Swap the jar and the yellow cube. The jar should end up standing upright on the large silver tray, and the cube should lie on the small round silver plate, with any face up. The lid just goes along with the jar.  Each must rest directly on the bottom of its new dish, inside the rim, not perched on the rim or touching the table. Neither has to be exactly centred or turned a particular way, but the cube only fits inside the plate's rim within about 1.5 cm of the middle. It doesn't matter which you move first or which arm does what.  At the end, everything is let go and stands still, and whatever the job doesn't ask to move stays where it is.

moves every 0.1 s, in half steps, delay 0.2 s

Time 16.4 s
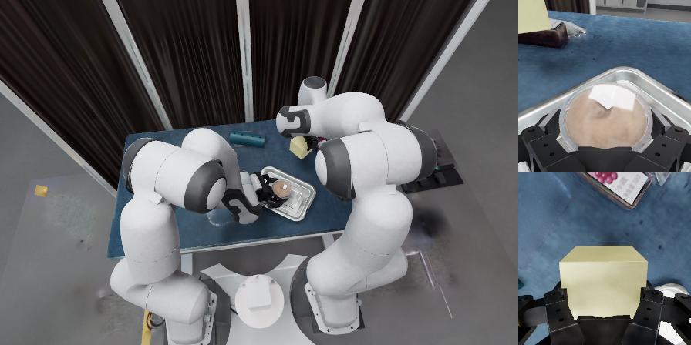C561 R540742423500600500569500428058e553615325 L520763382580549535540500408085e455624323

L499508496
L501502496
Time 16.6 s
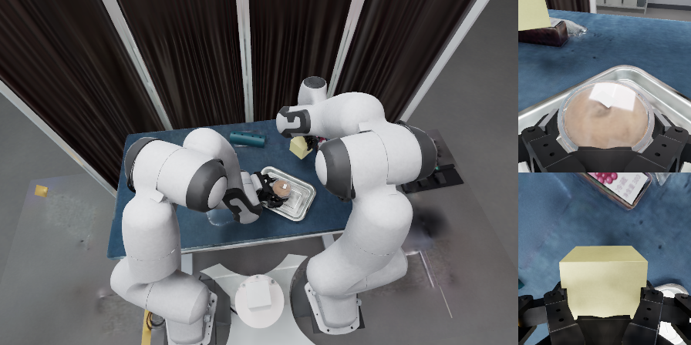C561 R540742423500600500569500428058e553615325 L520765383580549535540500408085e455625324

L501498496
L503496496
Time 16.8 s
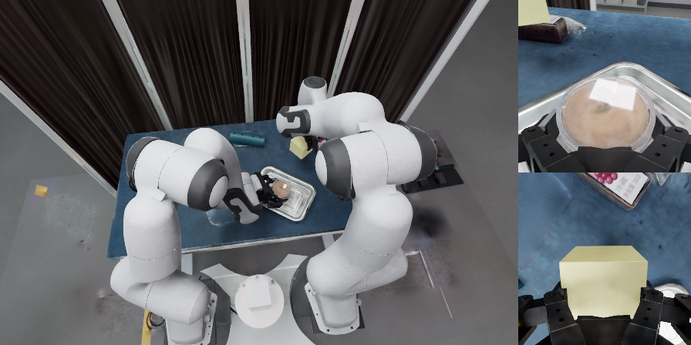C561 R540742423500600500569500428058e553615325 L520766383579550535540500408085e456625325

L500496498
R478500501 L500494498
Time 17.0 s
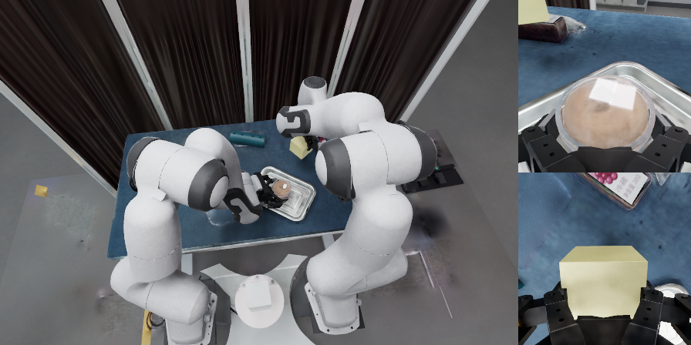C561 R540742423500600500569500428058e553615325 L520766382579550534540500408085e456625325

R453500502500498500490 L498494500
R425500504 L491496493
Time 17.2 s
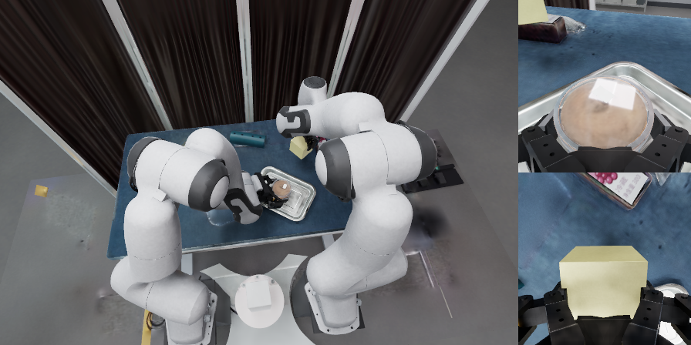C561 R540742423500600500569500428058e553615325 L520766382580550534539500408085e456625325

R406500505 L482496487
R406500509500496498490 L476494483
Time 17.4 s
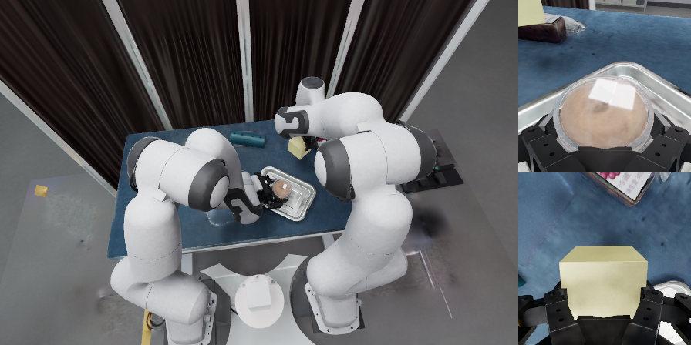C561 R537742422500600500569500428058e552615325 L520766382579550534539500408085e456625325

R407502514 L465494475
R411506518 L458492470
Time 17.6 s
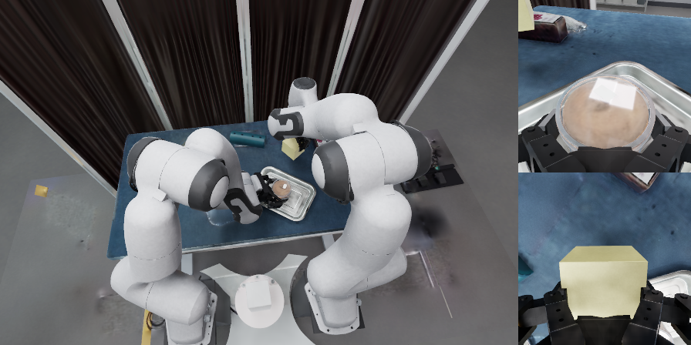C561 R529742422499600501570501428058e551615324 L520766382579550535540500408085e456625325

R414510521 L454488467
R414514523497496495490 L446480464
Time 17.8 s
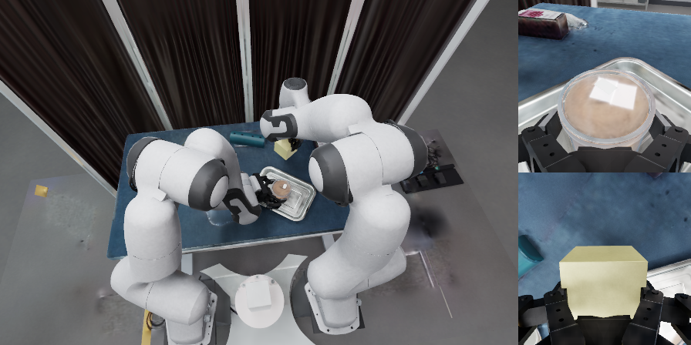C561 R522741421498600502570502429058e549615324 L518767382579551535540500408085e456625325

R412516522495496495490 L438472463
R414516523495496495490 L435468461
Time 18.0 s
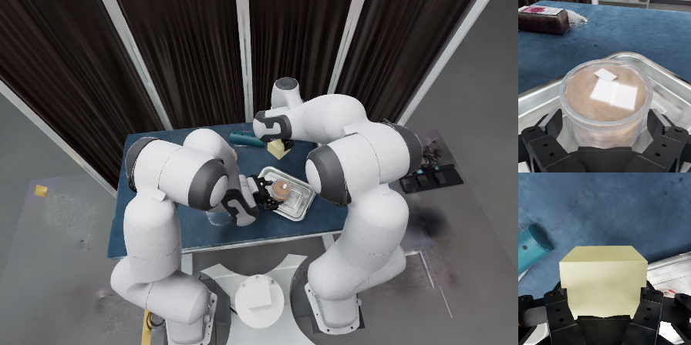C561 R515740421498600502570503429058e547615324 L515768381578551535541501409085e455625325

R412516522495496493490 L438446463501506496500
R410514524497496494490 L446428464501506496500
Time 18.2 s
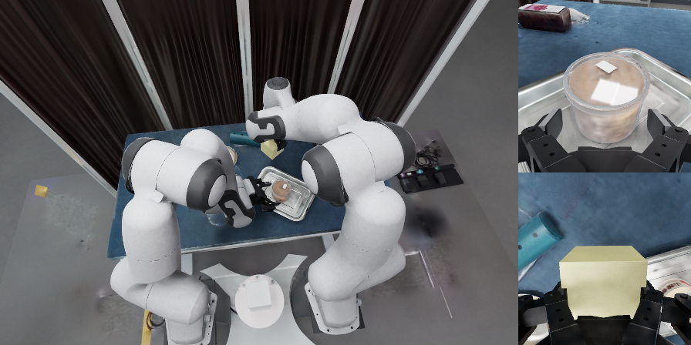C561 R508740422497600502570503429058e545616326 L512768379578551536541501409085e454624324

R412514524497496494490 L454414465501504496500
R410514524497496494490 L462398469
